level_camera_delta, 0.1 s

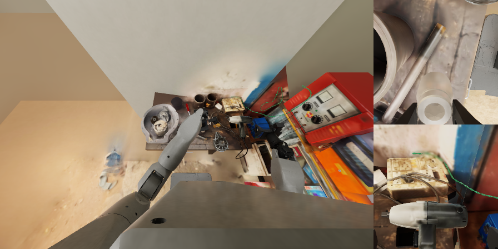R 525 643 301, 3 35 94, 100 -3 -2, 89. L 117 687 301, 19 98 2, 17 -1 -99, 27. Base. Camera 924, 0 90 44, 100 0 0

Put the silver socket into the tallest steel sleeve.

R500500500500500500499 L495493527500503503481 B500500500
